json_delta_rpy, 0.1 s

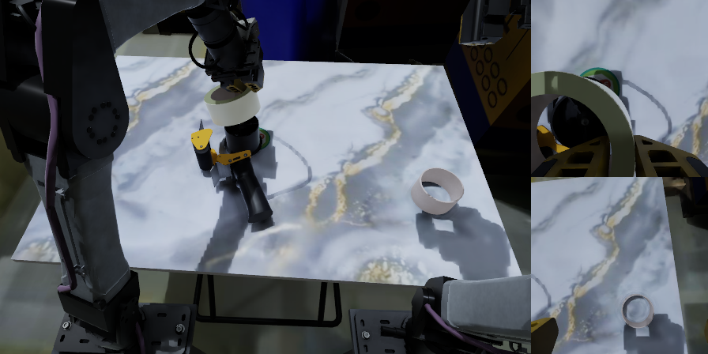R 294 -294 335, 55 -9 -83, -12 -99 3, 94. L 411 53 156, 19 -29 -94, -11 -96 27, 15. Camera -76 4 565, 56 2 -83, 3 -100 -1

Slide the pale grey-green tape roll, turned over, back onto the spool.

{"right": {"position": {"x": 1.1, "y": 0.1, "z": 0.7}, "rotation": {"roll": 0.2, "pitch": -0.1, "yaw": 0.2}}, "left": {"grip": 0.00}}
